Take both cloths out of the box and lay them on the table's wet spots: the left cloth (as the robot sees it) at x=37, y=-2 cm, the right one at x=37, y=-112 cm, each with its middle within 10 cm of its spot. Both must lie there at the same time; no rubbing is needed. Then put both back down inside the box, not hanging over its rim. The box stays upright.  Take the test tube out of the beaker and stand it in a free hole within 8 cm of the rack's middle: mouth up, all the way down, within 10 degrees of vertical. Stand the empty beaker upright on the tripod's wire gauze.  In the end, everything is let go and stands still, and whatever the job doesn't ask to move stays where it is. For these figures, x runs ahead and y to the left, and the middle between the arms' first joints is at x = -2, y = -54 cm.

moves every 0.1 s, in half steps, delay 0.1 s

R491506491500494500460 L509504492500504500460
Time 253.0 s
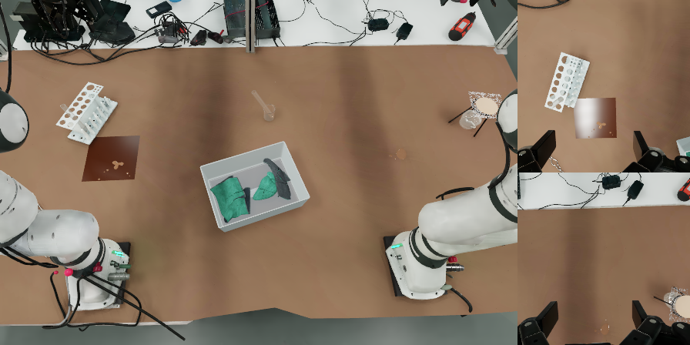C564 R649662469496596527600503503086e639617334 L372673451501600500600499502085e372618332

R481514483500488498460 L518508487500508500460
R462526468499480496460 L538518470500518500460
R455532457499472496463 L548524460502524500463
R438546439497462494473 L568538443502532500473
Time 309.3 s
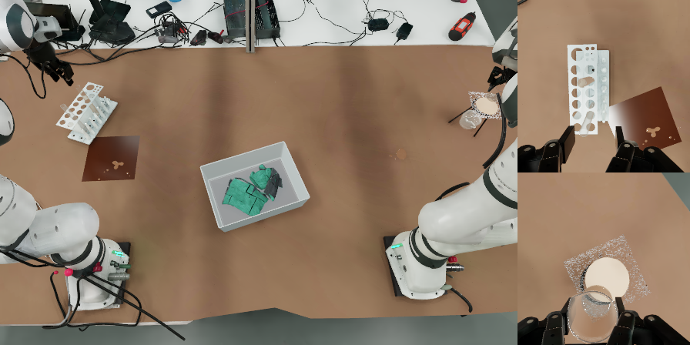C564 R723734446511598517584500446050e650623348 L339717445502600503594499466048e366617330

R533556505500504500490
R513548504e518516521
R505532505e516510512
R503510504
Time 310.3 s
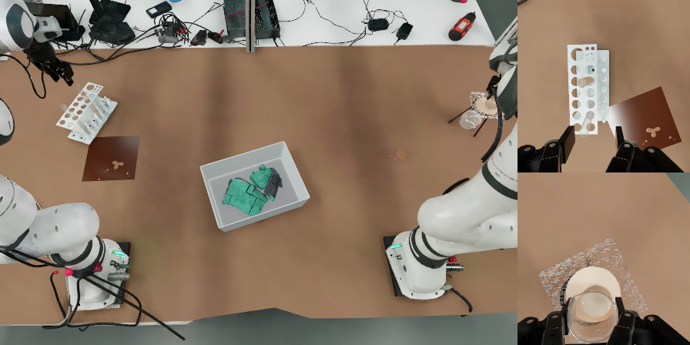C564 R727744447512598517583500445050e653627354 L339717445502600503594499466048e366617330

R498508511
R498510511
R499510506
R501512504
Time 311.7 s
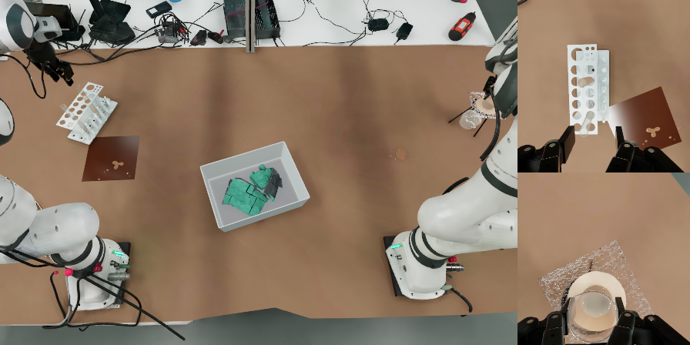C564 R727747449512598517583500445057e653628357 L339717445502600503594499466048e366617330

R500500500500500500521
R500500500500500500511
hold
hold
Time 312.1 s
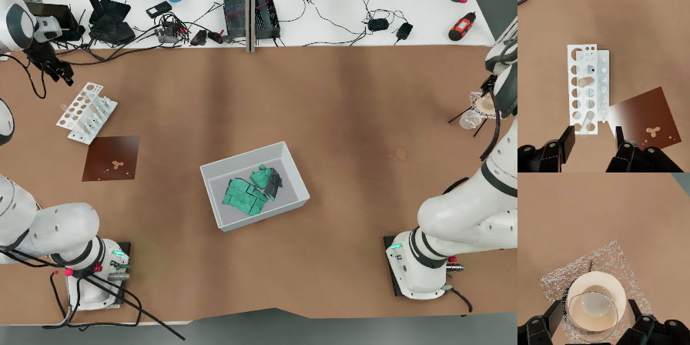C564 R727747449512598517583500445078e653628356 L339717445502600503594499466048e366617330

hold
R500492498
R497482496
R495458493
R492440487
R487420482
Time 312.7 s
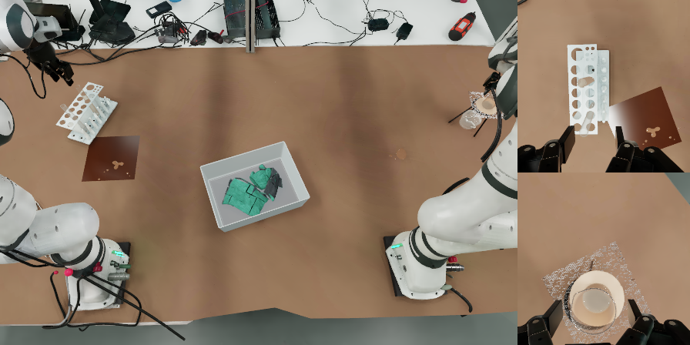C564 R726739448512598518583500445077e652626352 L339717445502600503594499466048e366617330

R484412478
R487420482
R489434483
R494462491
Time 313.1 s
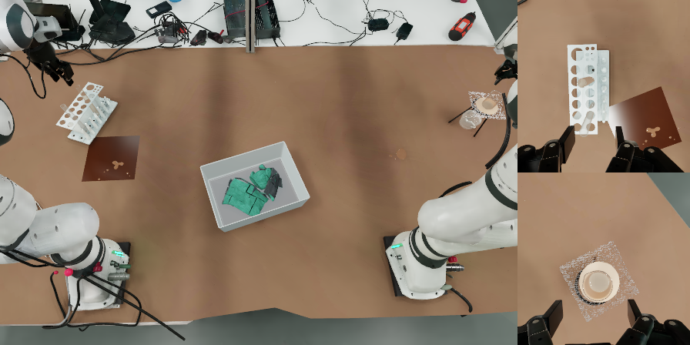C564 R724723445512598518583500445077e650621343 L339717445502600503594499466048e366617330

R493474493
R495490497
R498498498
hold
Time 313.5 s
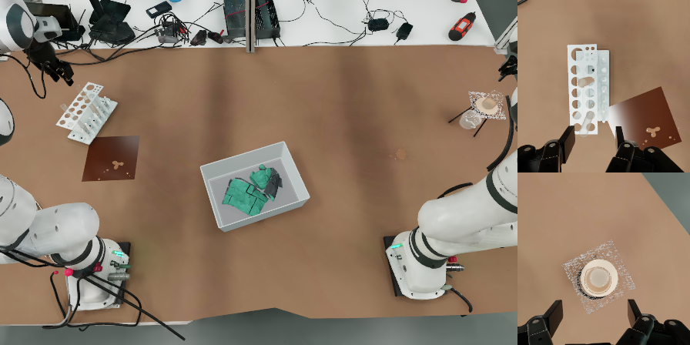C564 R724720444512598517583500445077e650620341 L339717445502600503594499466048e366617330

hold
hold
hold
hold
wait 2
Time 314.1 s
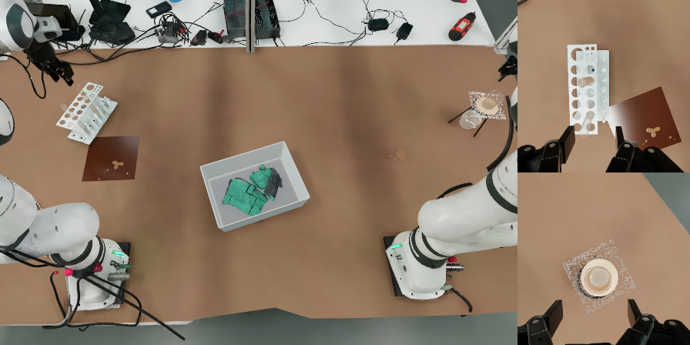C564 R724720444512598517583500445077e650620341 L339717445502600503594499466048e366617330

hold
hold
hold
hold
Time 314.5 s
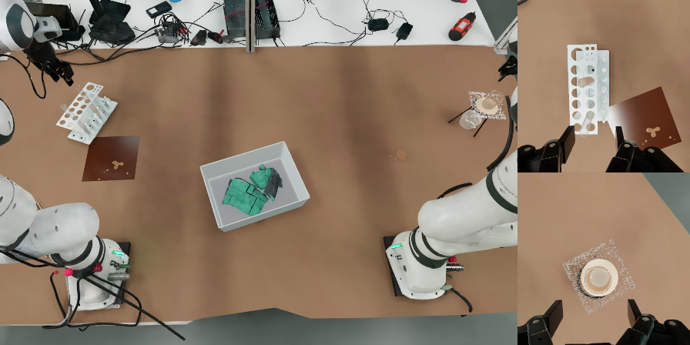C564 R724720444512598517583500445077e650620341 L339717445502600503594499466048e366617330

hold
hold
hold
hold
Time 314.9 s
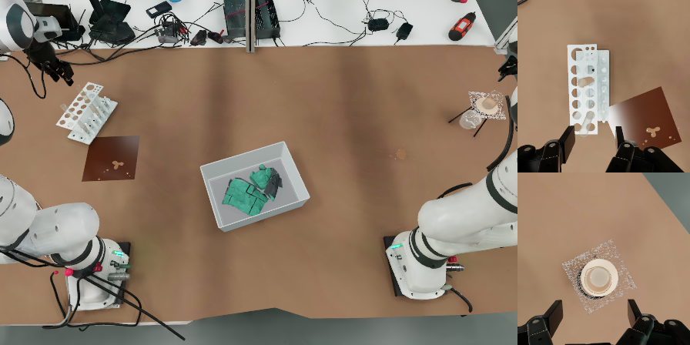C564 R724720444512598517583500445077e650620341 L339717445502600503594499466048e366617330

done
